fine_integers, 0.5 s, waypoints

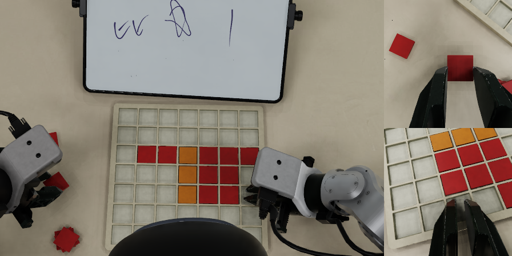R 253 -102 14, 22 68 -70, 95 -30 1, 8. L 268 169 46, 30 -45 -84, -82 -58 2, 24. Camera -4 7 864, 39 -3 -92, -4 -100 2
25312,-10166,1444,-20414,-15092,-8755,848,26770,16920,4574,24682,-12686,7111,2427

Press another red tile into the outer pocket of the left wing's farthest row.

25032,-10256,1138,-20527,-15047,-8420,812,29533,11989,3784,21896,-16843,4202,1274
